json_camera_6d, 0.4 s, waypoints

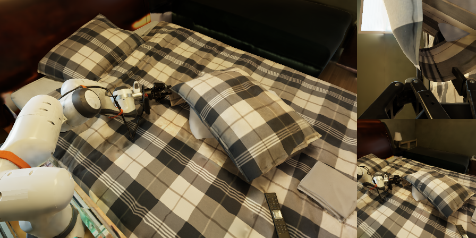R -52 -172 1250, 95 -23 20, -1 63 77, 45. Camera 1230, 0 -64 -77
{"arm": {"position": [-0.052, -0.172, 1.250], "rotation": [0.305, 0.739, -0.601, -0.006, 0.633, 0.774], "gripper": 0.045}}

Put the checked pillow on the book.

{"arm": {"position": [-0.054, -0.173, 1.253], "rotation": [0.309, 0.739, -0.598, -0.011, 0.632, 0.775], "gripper": 0.020}}
